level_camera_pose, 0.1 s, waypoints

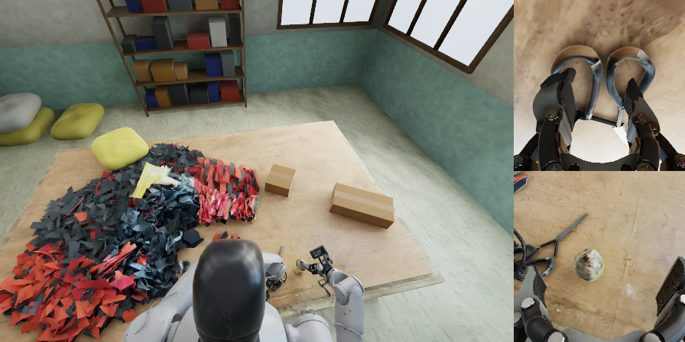R 292 1116 400, -38 57 73, 89 -1 46, 121. L 92 1304 340, 0 100 0, -78 1 63, 49. Camera 1324, 1 75 66, 100 -1 0
R573779350462557573589499546121 L523826335500600500422501563049

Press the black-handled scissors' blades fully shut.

R573779350462557573589500546121 L523828335500600500422500562044
